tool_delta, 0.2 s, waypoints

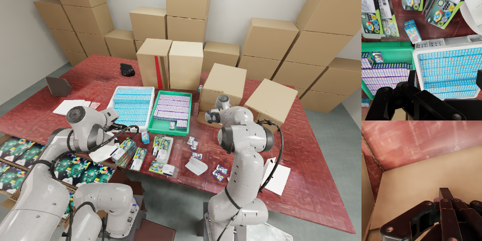R 346 939 807, 13 95 29, -81 -7 59, 0. L -363 684 499, 2 88 47, -99 -3 11, 88. Camera 1078, 2 77 64, 100 -2 0

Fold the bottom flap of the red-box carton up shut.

R503510500499500499499 L500500500500500500501
